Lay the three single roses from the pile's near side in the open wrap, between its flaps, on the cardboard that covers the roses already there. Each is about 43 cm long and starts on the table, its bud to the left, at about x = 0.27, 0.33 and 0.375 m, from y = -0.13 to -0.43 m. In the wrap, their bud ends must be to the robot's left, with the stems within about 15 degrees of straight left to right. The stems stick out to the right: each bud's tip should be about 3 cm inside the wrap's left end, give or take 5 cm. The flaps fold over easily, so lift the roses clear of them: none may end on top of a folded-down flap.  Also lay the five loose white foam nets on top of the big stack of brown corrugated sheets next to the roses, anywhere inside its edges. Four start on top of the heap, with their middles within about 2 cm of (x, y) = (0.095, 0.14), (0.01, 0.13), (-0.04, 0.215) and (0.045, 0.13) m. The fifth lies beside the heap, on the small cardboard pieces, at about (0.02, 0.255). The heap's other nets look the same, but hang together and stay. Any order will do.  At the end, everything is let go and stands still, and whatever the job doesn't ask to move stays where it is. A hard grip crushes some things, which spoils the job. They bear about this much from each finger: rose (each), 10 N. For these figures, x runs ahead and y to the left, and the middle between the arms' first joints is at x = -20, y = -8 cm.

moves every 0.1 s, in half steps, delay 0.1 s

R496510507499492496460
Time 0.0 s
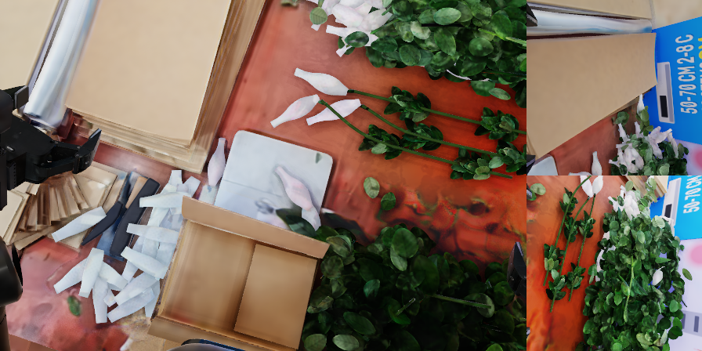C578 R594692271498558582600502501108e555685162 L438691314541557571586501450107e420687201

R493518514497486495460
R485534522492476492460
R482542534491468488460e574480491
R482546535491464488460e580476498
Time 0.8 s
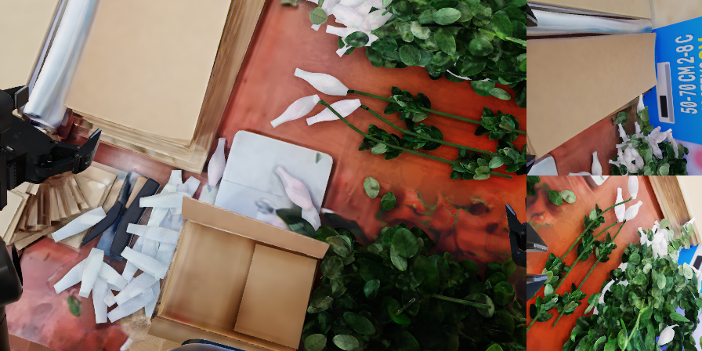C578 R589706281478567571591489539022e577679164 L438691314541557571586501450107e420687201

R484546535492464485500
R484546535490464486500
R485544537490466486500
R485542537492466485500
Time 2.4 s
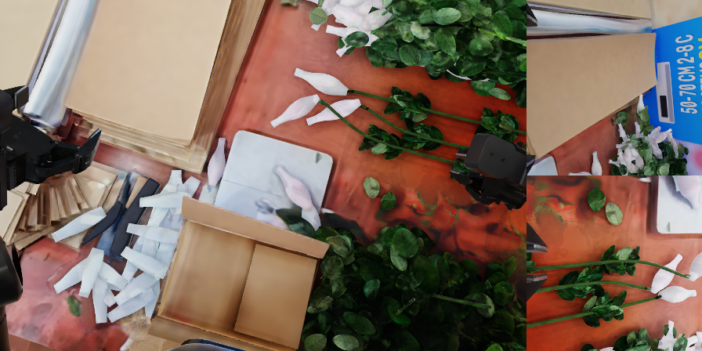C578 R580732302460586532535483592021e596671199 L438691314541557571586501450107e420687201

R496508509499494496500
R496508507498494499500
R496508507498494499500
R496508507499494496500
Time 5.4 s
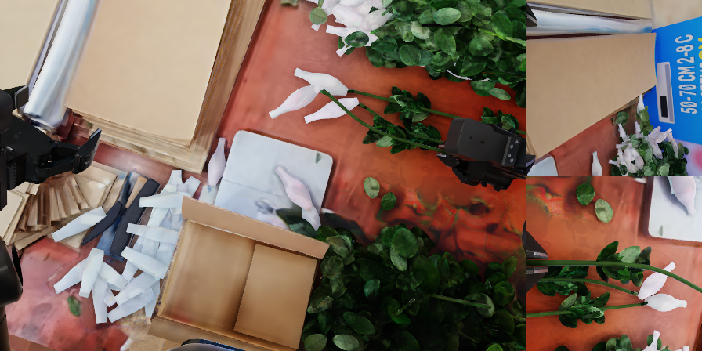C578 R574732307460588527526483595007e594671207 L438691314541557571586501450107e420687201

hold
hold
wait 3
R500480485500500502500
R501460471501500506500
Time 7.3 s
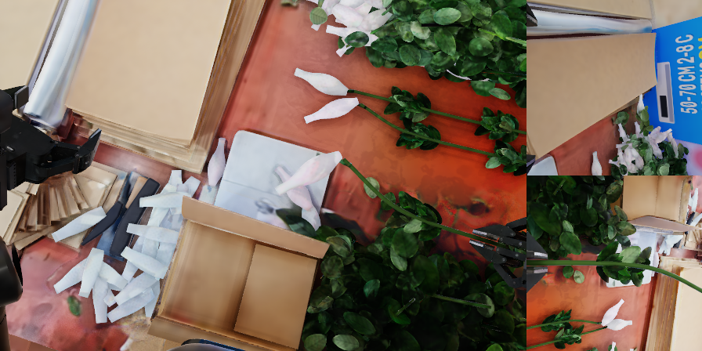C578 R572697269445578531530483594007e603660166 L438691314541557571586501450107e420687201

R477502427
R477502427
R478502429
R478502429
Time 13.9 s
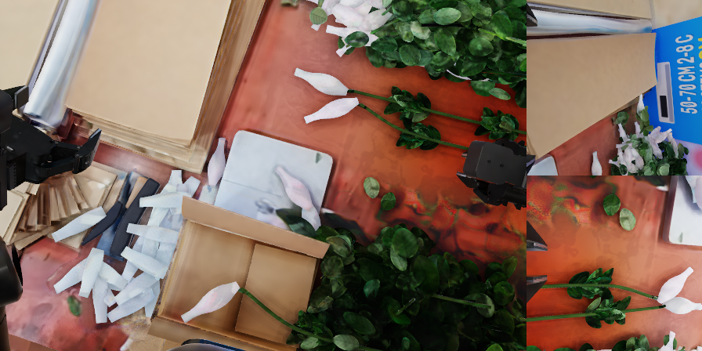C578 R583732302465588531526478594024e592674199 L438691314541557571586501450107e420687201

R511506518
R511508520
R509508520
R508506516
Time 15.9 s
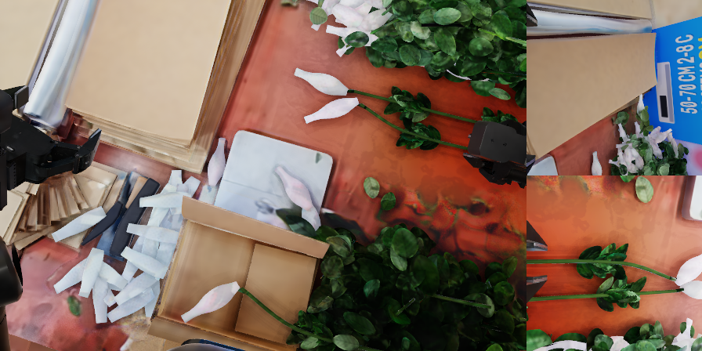C578 R587738311467589532526476593024e590672210 L438691314541557571586501450107e420687201

R486538512
R489532513
R488530511
R493518506500500500484
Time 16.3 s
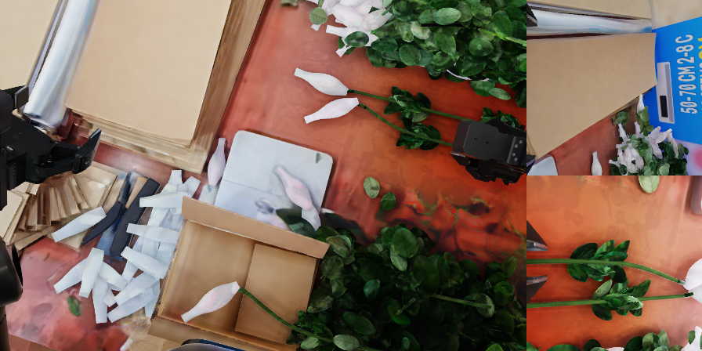C578 R585745313467589532526476594024e588673214 L438691314541557571586501450107e420687201

R496506501500500500483
R500502500500500500490
hold
hold
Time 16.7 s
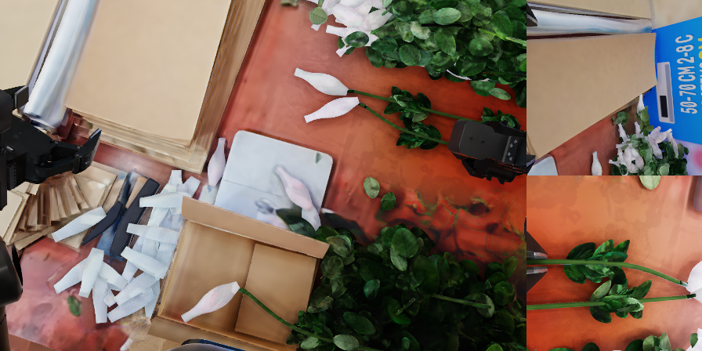C578 R584747314467589532526476594007e587673215 L438691314541557571586501450107e420687201

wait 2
R498486499
R498470499
R501448496
R502434493
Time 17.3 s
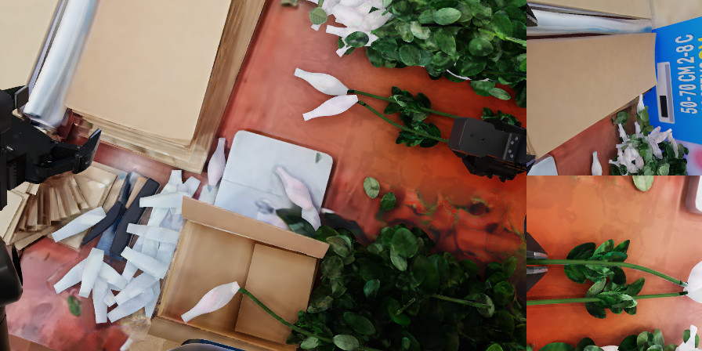C578 R583742314467589532526476594007e587673214 L438691314541557571586501450107e420687201

R503442495
R503458495
R503480495
R501494498
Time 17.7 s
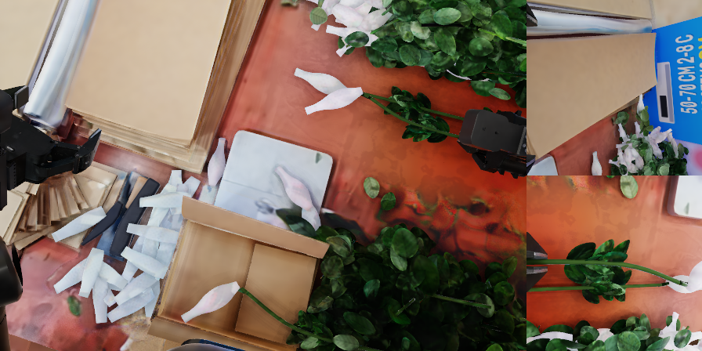C578 R583732313467589532526476594007e589673210 L438691314541557571586501450107e420687201

hold
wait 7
R494482485500500502500
R487466472501500506500
R477446452502500508500
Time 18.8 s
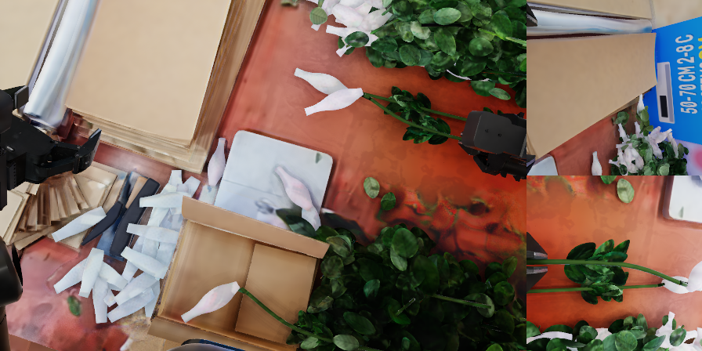C578 R582729311465588532526476593007e590673207 L438691314541557571586501450107e420687201

R469430436502500510500
R466422430505500511500
R466422430505500511500
R467428428503500512500
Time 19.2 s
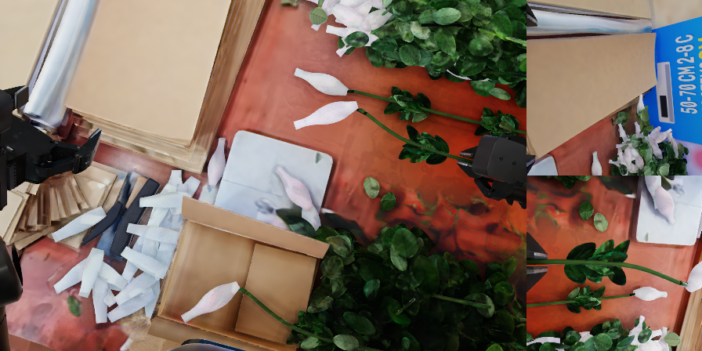C578 R576714298459585534528476593007e592675194 L438691314541557571586501450107e420687201

R467432428503502512500
R473448433502502510500
R476462438502500508500
R478474439
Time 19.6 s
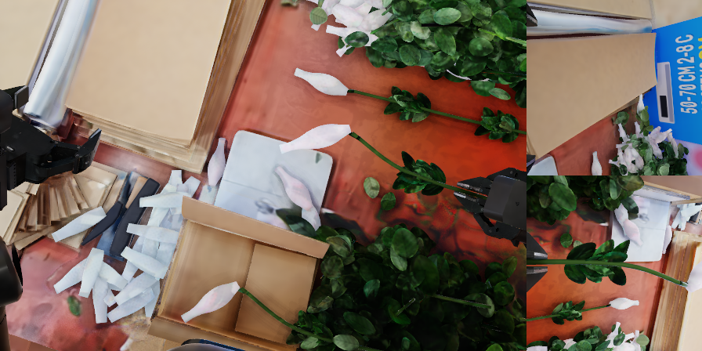C578 R570701285452580536531477592007e592675181 L438691314541557571586501450107e420687201

R478478438
R477486436e499482432
R479492433e496480429
R480498431
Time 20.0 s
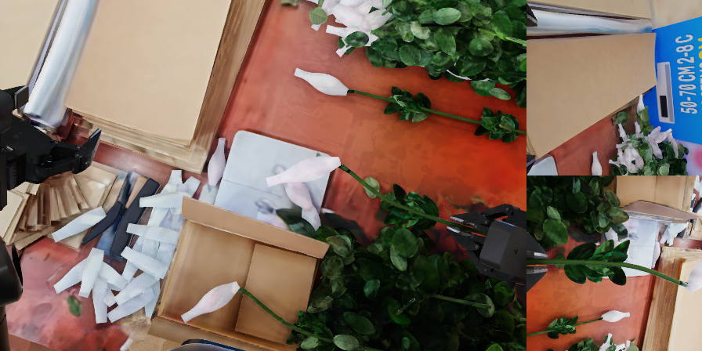C578 R566697274451579537531477592007e591674170 L438691314541557571586501450107e420687201

R478502431
R479502433
R479502433
R479504433
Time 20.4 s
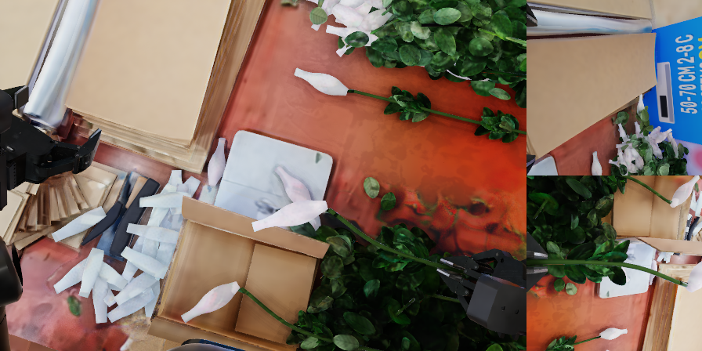C578 R561697258452580536531477592007e585670154 L438691314541557571586501450107e420687201

R477506434
R470516440
R465526445
R459538459499500496500
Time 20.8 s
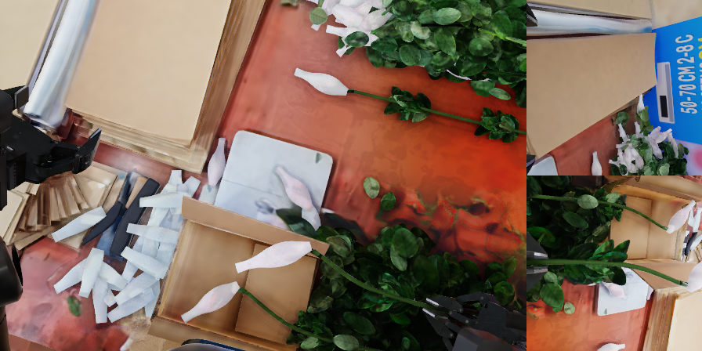C578 R555698246452580537531476592007e577665141 L438691314541557571586501450107e420687201

R454548475496500493500
R448552489496500493500
R449552501496498493500
R449550503497498495500
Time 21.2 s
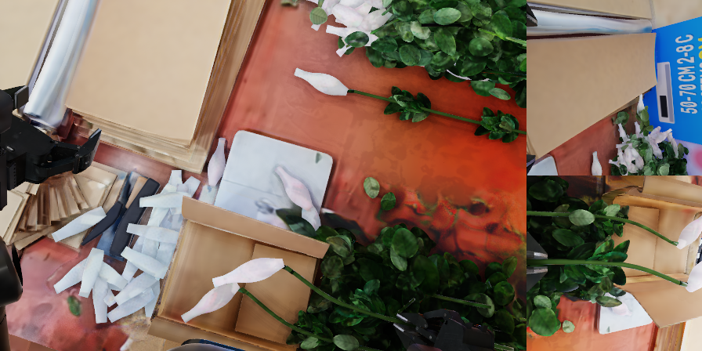C578 R547708242458583536530476592007e573663136 L438691314541557571586501450107e420687201

R456544507499498496500
R466532505
R477528506500500498500
R484528504499500496500
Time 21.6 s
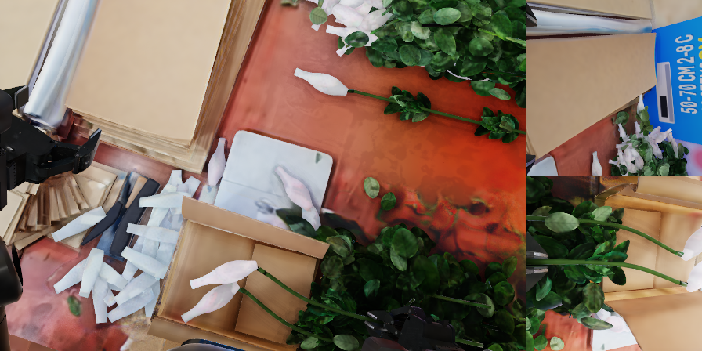C578 R540716243460585534528476593007e572666138 L438691314541557571586501450107e420687201

R484524504
R489518505500500498500e483512504
R493516504e484510502
R494514501
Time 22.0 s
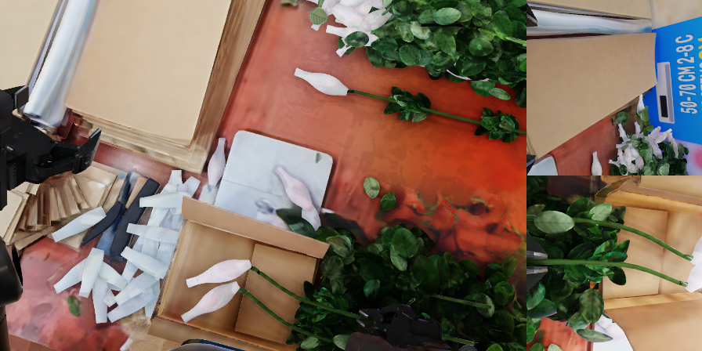C578 R538721243462586533528477593007e570668140 L438691314541557571586501450107e420687201

R499512502500500498500
R496510501
R497510503
R499512502
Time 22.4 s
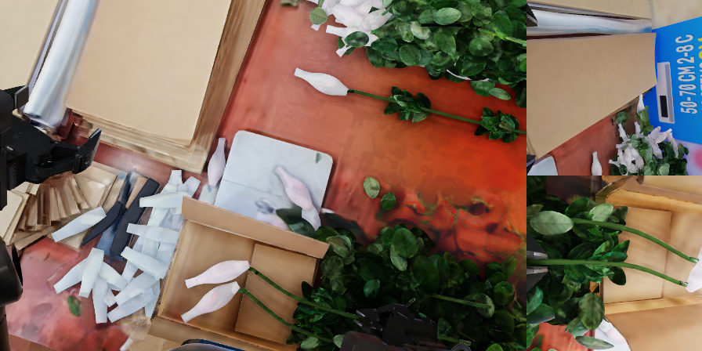C578 R538723243463587533528477593007e569668140 L438691314541557571586501450107e420687201

R497510503501500498500
R497504503501500498518
R497500503500500500518
R499500502500500500513
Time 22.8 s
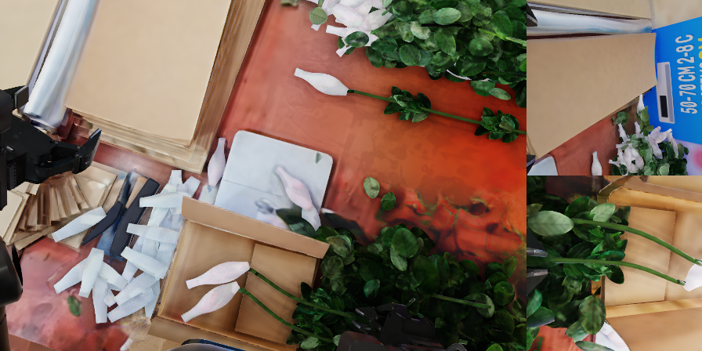C578 R538725243464587533527476593017e569669140 L438691314541557571586501450107e420687201

hold
hold
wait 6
R510478499
R518456497
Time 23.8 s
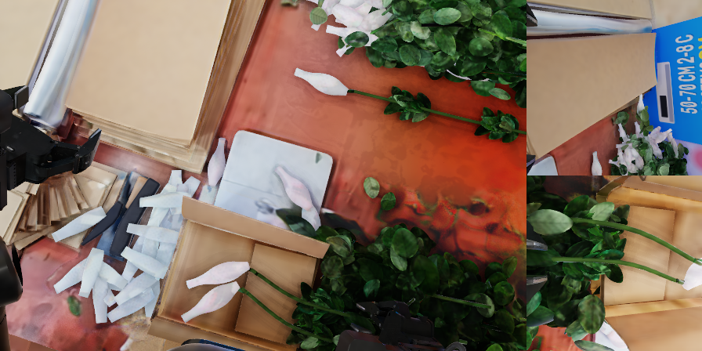C578 R538724243464587533527476593025e569669140 L438691314541557571586501450107e420687201

R535450514
R543454530501502498500
R547472554505502497500
R539492564
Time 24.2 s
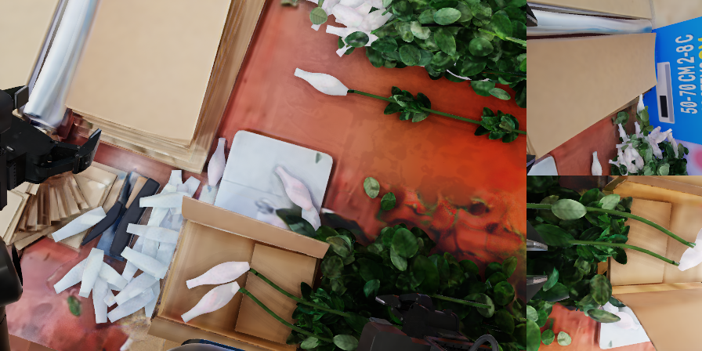C578 R544716247464587533528476593025e572670144 L438691314541557571586501450107e420687201

R540502566501500496500
R538502567503500495500
R535502565
R535504563501500496500
